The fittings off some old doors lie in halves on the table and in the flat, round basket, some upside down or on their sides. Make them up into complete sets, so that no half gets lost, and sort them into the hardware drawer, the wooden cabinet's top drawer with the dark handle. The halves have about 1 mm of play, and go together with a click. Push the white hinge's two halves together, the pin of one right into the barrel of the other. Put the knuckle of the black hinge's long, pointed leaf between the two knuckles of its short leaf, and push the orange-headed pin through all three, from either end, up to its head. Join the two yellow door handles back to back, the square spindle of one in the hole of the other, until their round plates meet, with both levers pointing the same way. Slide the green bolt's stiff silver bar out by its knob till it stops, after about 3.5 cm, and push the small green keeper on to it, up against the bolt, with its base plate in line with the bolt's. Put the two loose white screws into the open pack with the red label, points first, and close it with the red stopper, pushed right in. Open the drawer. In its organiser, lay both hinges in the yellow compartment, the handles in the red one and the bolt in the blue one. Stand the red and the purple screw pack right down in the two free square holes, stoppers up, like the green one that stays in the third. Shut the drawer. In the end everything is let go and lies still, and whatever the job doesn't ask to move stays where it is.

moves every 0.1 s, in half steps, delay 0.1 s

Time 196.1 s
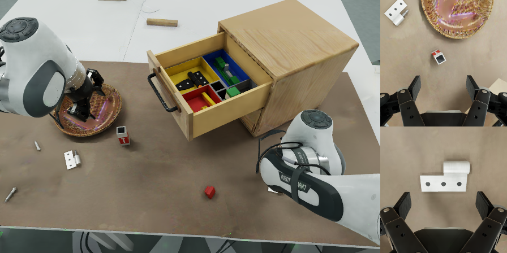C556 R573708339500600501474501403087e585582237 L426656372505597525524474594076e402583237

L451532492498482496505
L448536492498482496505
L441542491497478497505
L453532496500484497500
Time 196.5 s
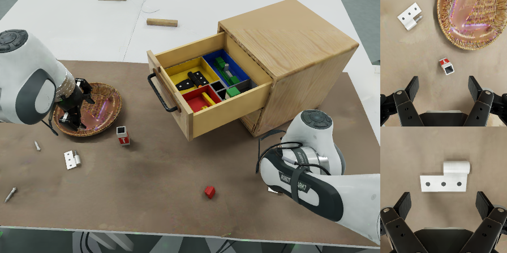C556 R573708339500600501474501403087e585582237 L417664368505598521514479597081e402583236

L451536494497482497505
L449540495497480497505
L442546494497478497505
L452536500499482499500
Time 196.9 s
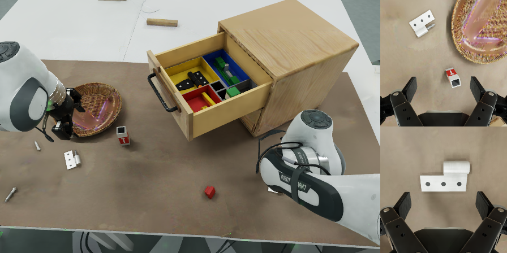C556 R573708339500600501474501403087e585582237 L408671365504598517503483598086e403583235

L452542500497480500500
L449548503496478502500
L442556502494476500500
L451546507496482502500
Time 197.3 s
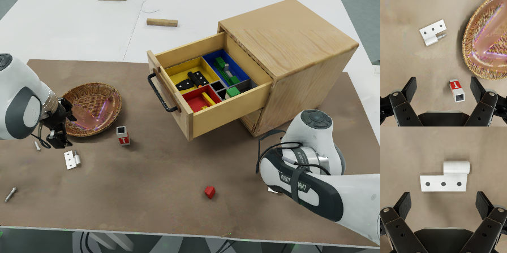C556 R573708339500600501474501403087e585582237 L401679361504599513491487599086e403583236

L450550509496482502500
L448554510495478503500
L442564508493476505500
L451552510496480504500
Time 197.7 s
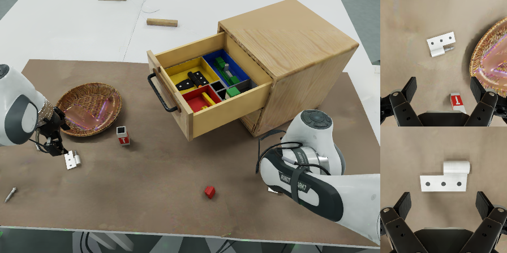C556 R573708339500600501474501403087e585582237 L394688359504600509479492597086e404583240

L453558511495480506500
L457556513495480506500
L460556512495482506500
L463552515496484507500
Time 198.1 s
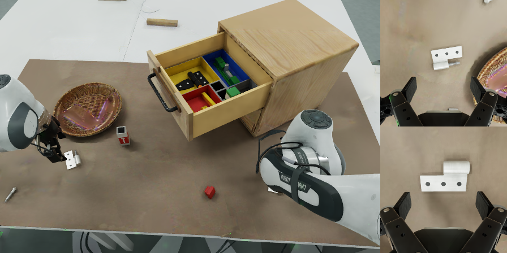C556 R573708339500600501474501403087e585582237 L389697357504600505468497595086e404582246

L467544516496488507500
L473534519498490509500
L477528520499492507500
L479522521501494508500
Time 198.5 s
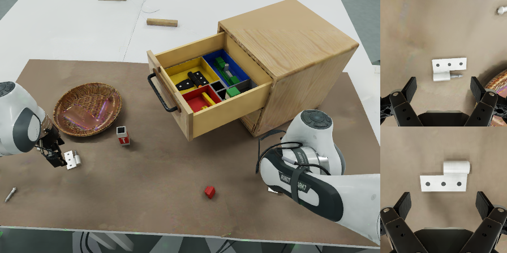C556 R573708339500600501474501403087e585582237 L387704356503600501461500592086e404582251

L480518520501496508500
L483516519501496508500
L483516519502498507500
L483518519502498507500
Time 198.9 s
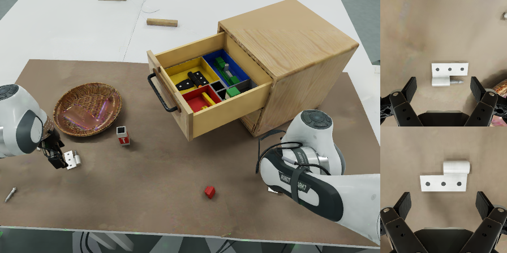C556 R573708339500600501474501403087e585582237 L386707355503600500457501590086e404582254

L484512521502500507500
L486506522502500507500
L486500522502502507500
L487498523503502505500
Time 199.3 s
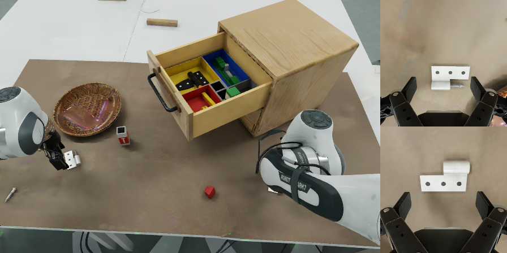C556 R573708339500600501474501403087e585582237 L385709355502600499456502590086e404582255

L487496523503504505500
L487496523503504505500
L489496522503504505500
L493498517
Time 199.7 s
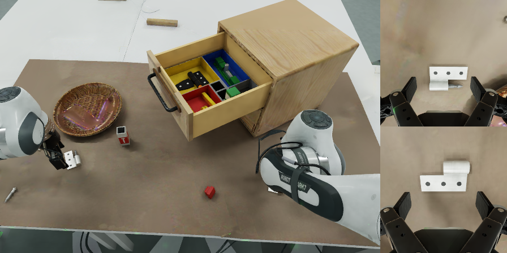C556 R573708339500600501474501403087e585582237 L384709357501600501456500590086e404582256

L495498512
L499500507
hold
hold
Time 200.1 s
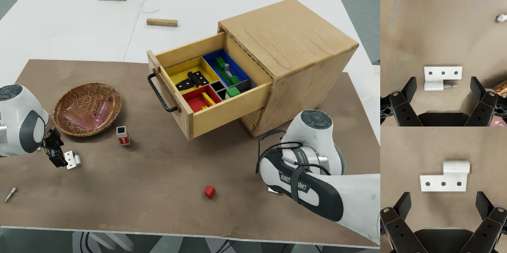C556 R573708339500600501474501403087e585582237 L384709358500600501457499590086e404582257

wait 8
R500508500 L500508497
R500518500 L501516496
R501536501 L501536496
R500552503 L501552496
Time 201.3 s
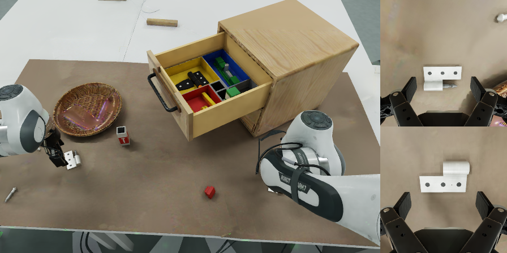C556 R574709339500600501474502403087e585581238 L384709358500600501457499590086e404582259

R497558503 L503558497
R496558504 L501556499
R496548507 L503542500
R498538509 L503532500
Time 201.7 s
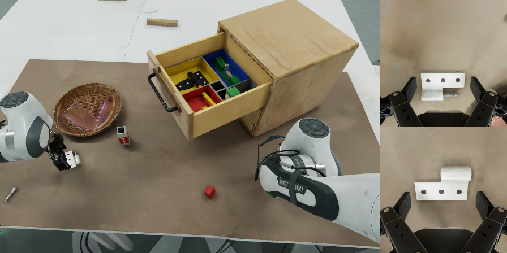C556 R574716338500600502474502403087e585581241 L383717358499600501457499590086e404582263

R499526510 L506520500
R501518508 L507512498
R501512508 L507508498
R503510508 L507506498
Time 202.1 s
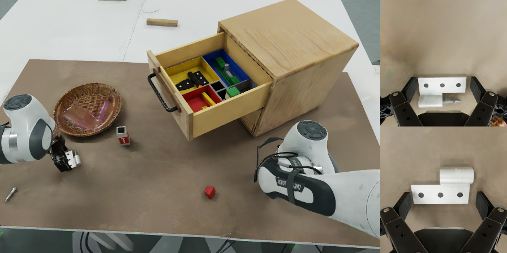C556 R573718338499600501474501404087e586581244 L383719358499600501457499590086e404583265

R503510508 L507504498
R503510508 L507506498
R503510508 L507504498
R503506508 L507504498
R502504507 L506502500
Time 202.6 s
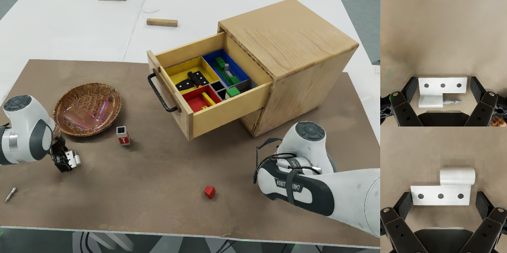C556 R573719339500600501474501403087e586581246 L383719358499600501456499590086e404583265

R500500506
R499498504
R500498503501500499495 L501500501499500501495
R500498500501500499495 L500500500499500501495
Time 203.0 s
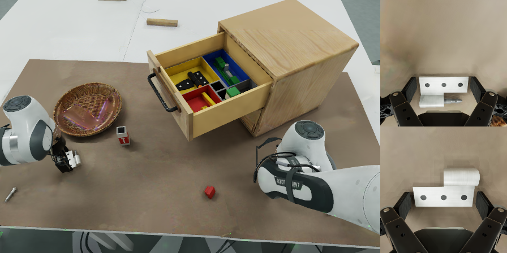C556 R573719340500600501474501403087e586581247 L384719358500600501457499590086e404583265

R500498500500500500495 L500500500499500501495
hold
hold
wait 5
R500498497500500500483 L497498500499498501483
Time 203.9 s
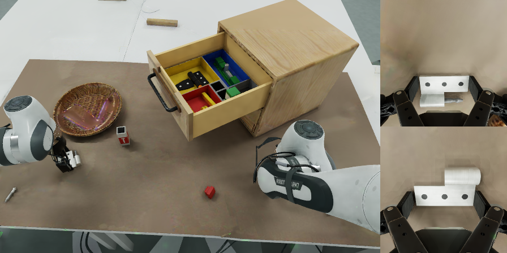C556 R573719340500600501474501403082e586581247 L384719358500600501457499590081e404583265

R500498497500500500483 L497498500500498500483
R500498497500500500484 L497498500500498500484
R501506496499500499490 L499502499500500500490
R501506496500500500490 L497502500500500500490
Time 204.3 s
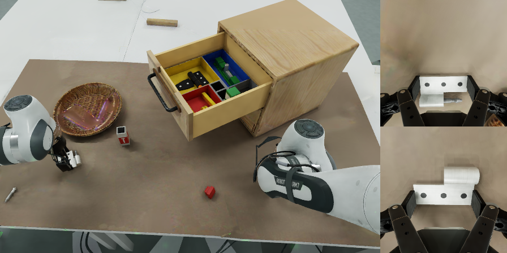C556 R573718340501600501474502403075e586581247 L384719358499600501457499590075e404583265

R501504496500500500490 L497500500500500500490
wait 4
R500488497 L497488500
R500476497 L497474500
R500446497 L497446500
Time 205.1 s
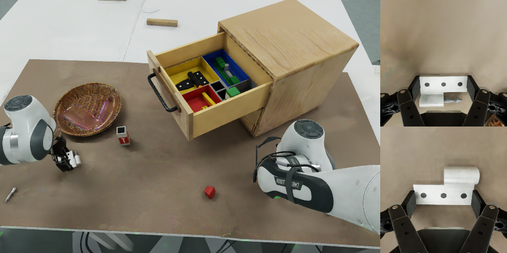C556 R573719340501600501474501403075e586581245 L384719358499600501457499590075e404583264

R500418497 L500420497
R498410496 L502412494
R494412498 L504414490
R490436496 L503438487
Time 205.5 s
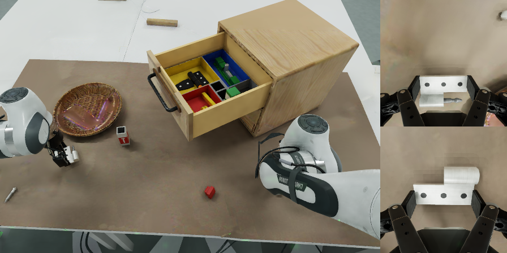C556 R575711340502600502473502404075e585581240 L383710360499600501457499590075e404582261

R488456495 L503462484
R487472494 L502478486
R488480495496496504490 L502486486
R488482495496496504490 L502488486
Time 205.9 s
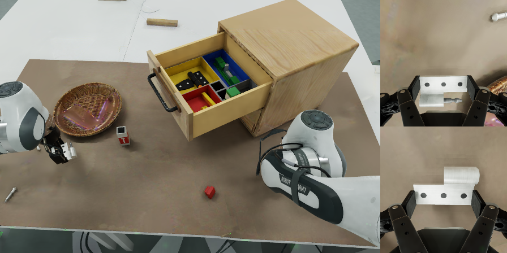C556 R575707340502600503473503404075e584582236 L384707360499600501457498590075e404582257

R487482497496496504490 L502488486
R489482498 L502488489
R492486501 L501488493
R496492499 L502492494
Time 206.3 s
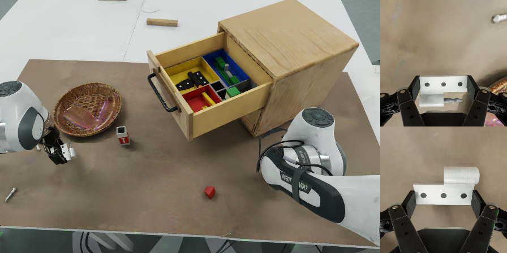C556 R574705339500600501474501403075e585582235 L384706359499600500457499590075e404582256

L503498497
L503502497
L503504497
L501504499
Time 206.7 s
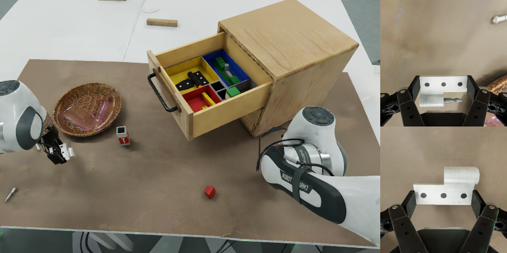C556 R573705339500600501475501403075e585582234 L384705358500600501457499590075e404582255

hold
hold
hold
hold
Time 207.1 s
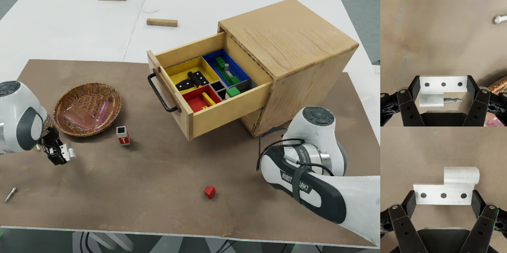C556 R573705339500600501475501403075e585582234 L384705358500600500457500590075e404582254

R494492500503492500490 L507484501500506500490
R489482501507486501490 L516466500500512500490
R479468500513474501490 L534444498499522499490
R472456499517468502490 L548426494499530499490
R473456497520468502490 L551426494499532499490
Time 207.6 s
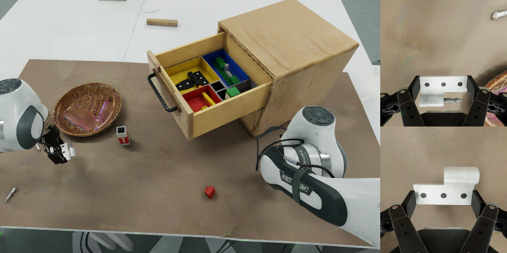C556 R570702340499600504485504401075e585582231 L387700357499600500463499593075e405582251

R473456492521468500490 L559426494497534497490
R473458492521466500490 L566430492497536497490
R476462494521468500490 L563438495497534497490
R474462496523466499490 L571438496498534496490
